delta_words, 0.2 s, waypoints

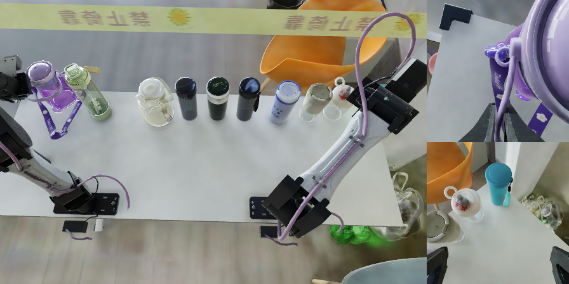R 429 598 382, 49 72 50, 71 0 -71, 88. L -612 744 522, -11 92 39, 97 1 24, 7. Camera 926, 0 91 42, 100 0 0

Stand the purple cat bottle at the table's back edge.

R right 0 open 1 L right 6 down 21 away 13 tipaway 1 cw 2 tipright 1 close 7
